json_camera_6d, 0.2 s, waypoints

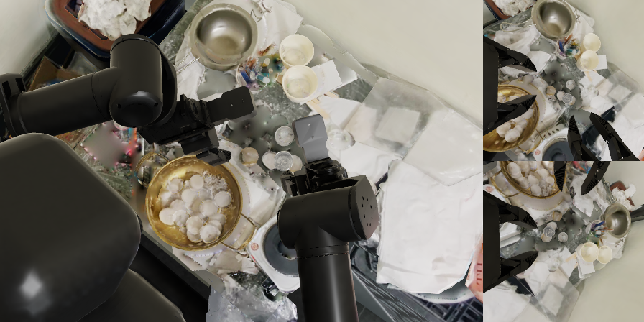R 122 22 1286, -10 -14 98, 96 -28 6, 56. L -41 -41 1296, 31 12 94, 25 95 -20, 57. Camera 1351, 0 -21 -98
{"right": {"position": [0.122, 0.022, 1.286], "rotation": [-0.263, -0.951, -0.161, 0.959, -0.276, 0.063], "gripper": 0.056}, "left": {"position": [-0.041, -0.041, 1.296], "rotation": [0.915, -0.302, -0.268, 0.254, 0.946, -0.201], "gripper": 0.057}}

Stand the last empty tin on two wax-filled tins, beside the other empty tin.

{"right": {"position": [0.116, 0.005, 1.298], "rotation": [-0.249, -0.955, -0.160, 0.963, -0.261, 0.059], "gripper": 0.057}, "left": {"position": [-0.074, -0.049, 1.300], "rotation": [0.913, -0.304, -0.270, 0.255, 0.946, -0.201], "gripper": 0.057}}
